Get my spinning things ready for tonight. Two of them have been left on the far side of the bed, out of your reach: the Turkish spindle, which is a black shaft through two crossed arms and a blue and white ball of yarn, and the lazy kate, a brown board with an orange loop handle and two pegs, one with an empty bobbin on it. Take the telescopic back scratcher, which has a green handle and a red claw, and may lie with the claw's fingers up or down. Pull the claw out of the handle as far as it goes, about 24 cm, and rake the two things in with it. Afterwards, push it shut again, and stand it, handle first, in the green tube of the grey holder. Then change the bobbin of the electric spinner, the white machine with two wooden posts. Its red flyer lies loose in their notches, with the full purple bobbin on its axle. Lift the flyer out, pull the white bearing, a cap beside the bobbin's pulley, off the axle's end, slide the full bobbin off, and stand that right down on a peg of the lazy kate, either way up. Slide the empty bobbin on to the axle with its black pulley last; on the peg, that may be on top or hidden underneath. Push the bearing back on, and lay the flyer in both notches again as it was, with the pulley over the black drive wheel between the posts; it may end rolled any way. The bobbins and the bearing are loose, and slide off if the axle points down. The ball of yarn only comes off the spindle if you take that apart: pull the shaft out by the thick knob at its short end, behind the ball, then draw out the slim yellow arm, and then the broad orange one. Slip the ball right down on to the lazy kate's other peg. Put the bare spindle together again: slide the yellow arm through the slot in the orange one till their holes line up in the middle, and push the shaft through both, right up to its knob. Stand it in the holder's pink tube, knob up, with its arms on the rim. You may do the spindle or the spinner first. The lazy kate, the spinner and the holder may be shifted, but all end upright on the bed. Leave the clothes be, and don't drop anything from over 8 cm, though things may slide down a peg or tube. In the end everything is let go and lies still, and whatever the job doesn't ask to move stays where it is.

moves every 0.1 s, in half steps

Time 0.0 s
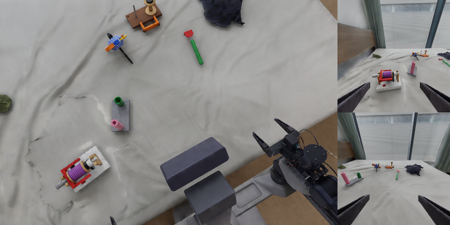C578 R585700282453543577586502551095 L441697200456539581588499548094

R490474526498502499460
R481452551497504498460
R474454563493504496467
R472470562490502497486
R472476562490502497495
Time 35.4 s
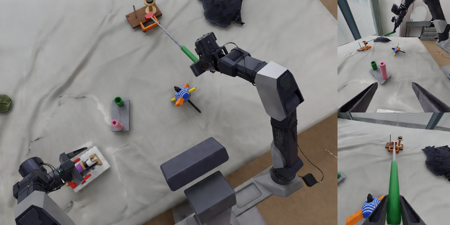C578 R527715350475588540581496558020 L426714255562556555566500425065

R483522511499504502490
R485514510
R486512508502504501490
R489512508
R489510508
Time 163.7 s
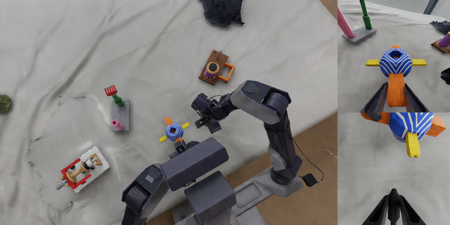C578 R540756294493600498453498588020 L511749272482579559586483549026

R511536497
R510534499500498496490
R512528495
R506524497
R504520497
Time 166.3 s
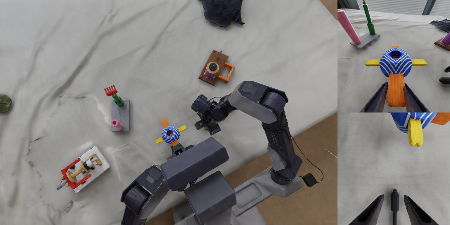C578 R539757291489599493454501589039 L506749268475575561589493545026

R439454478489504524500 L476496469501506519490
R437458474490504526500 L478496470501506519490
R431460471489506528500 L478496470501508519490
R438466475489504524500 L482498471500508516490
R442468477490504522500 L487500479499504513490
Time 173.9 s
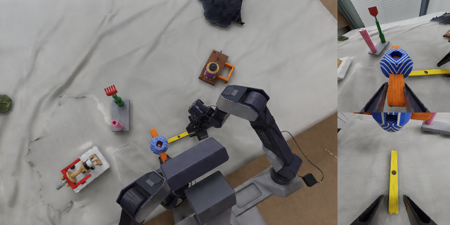C578 R523767284459590483461499592038 L493747256464568564591513538026

hold
hold
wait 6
R502470505499498502500 L506498506500510500490
R503440511 L512496511500518500490
R498436515 L512496511499514497490
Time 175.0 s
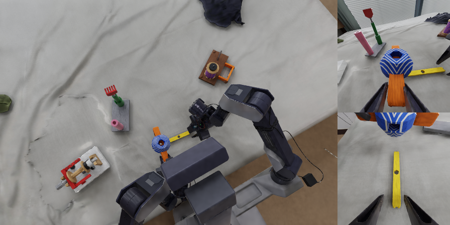C578 R524762284461590481460502591039 L494747257468568566594513532026

R488432525502494508540 L512494511500514496490
R487430527498488508540 L513494514499520497490
R485424535497488510540 L515492515499522497490
R490446531501494507522 L509496509499512497490
R487448527501494507509 L509494509502512497490
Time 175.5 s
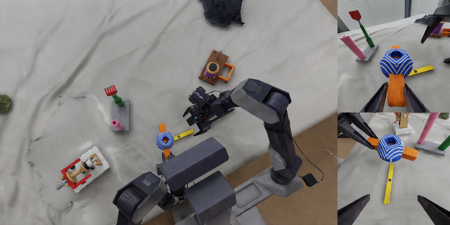C578 R521747289458588476451501587093 L497745260479569569598512518026

R482440524498486508500 L514494512500520496490
R476430530499484511500 L516492513500522496490
R483450527500492509500 L508494511501512498490
R476466498499494506500 L510494510501512498490
R471472475497490505500 L514494512499516497490
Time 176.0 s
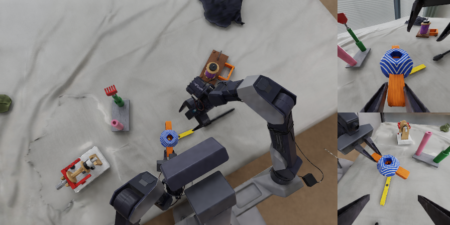C578 R516736292456585470443499582093 L500744262491570571599511503026

R467472465497488505500 L512494511499516497490
R473478471498492503500 L509494512499512497490
R482486483498494503500 L509494509502508497490
R488494484 L507494508501506498490
R491500484 L505496507501506498490
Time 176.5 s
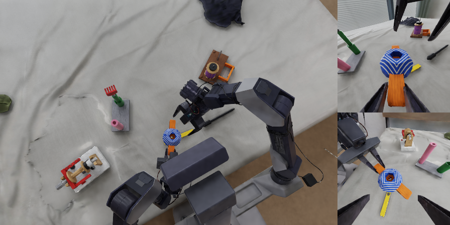C578 R511732286455583467439499579093 L501744264497570571599510494026

R491502479 L506496506501506498490
R492504482 L507496508
R494504483 L507496508501504498490
R493504484500498500500 L508496507501506498490
R495504484 L506496506499506497490
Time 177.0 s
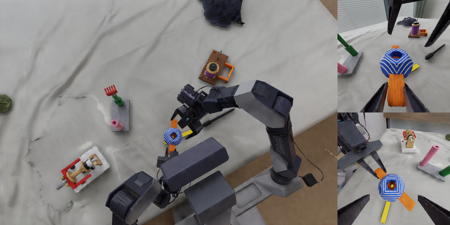C578 R509731282455583466438498579093 L502744264500571571599510490026

R496504486 L506496506
R499504493 L503496506
R501504498 L504496505
R501504498 L504498505
R501504498 L505498503
R501504498 L503498502
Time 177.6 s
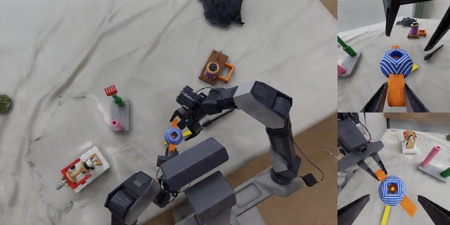C578 R508732281455583466438499578093 L502743265501571571599509490026

hold
hold
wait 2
R492518493
R484534487499498502500
R490530485
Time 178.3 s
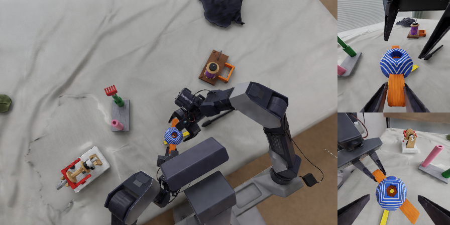C578 R507735280455583466438498578093 L502743265501571571599509489026

R494530485
R489526487
R489524487
R493520487
R495516493
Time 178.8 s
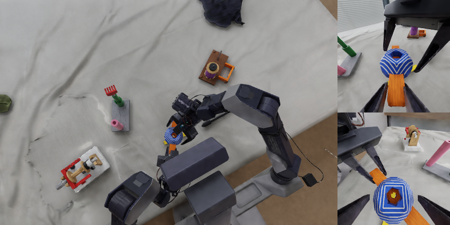C578 R505741277455582465437499578093 L502743265501571571599509489026

R494514494
R494514494
R495514493
R495514493
R495514493
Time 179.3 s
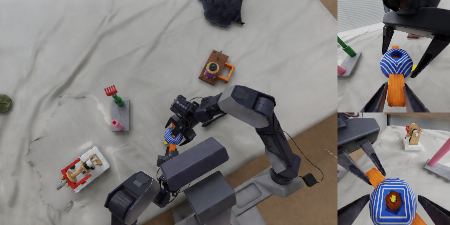C578 R503744276455582466437498578093 L502743265501571571599509489026

R497508494498498499460
R499504497498498499460
R498500499498500499460
R499498502500500500460
R500500500500500500460
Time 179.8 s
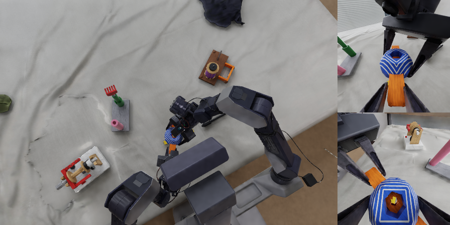C578 R503745276456583465437499578080 L502743265502571571599508489026

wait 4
R503502524 L499498481
R505504549 L496496461
R507508570 L496496445
R509510578 L497498439
R509510567 L496498445
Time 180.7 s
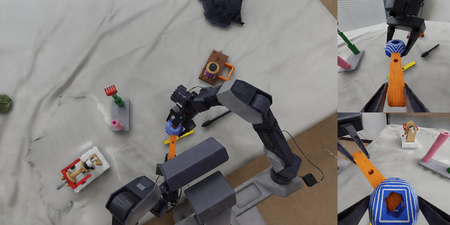C578 R504745287456582464436499577080 L501742256502570572599508490026

R507508557 L496500454
R517496553499514497490 L498502474
R526484556499528497490 L499504486
R535474561499534497490 L499504493
R536460568502536501490 L499506493
